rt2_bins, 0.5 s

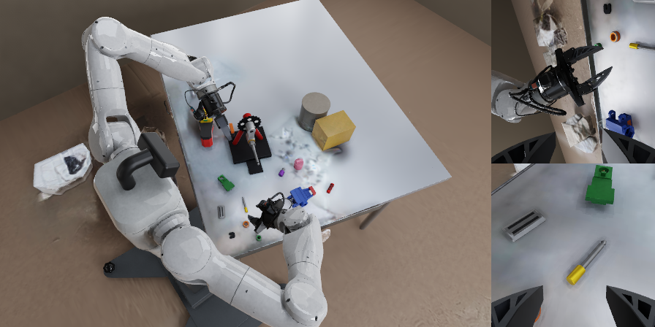R 290 -109 63, -18 70 -69, 96 27 3, 47. L 333 114 266, -10 -86 -50, 29 45 -84, 42. Camera -6 -449 1199, 30 41 -86, 81 -59 0

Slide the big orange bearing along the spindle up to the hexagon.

0 119 122 123 107 123 147 120 128 128 128 128 128 128 133
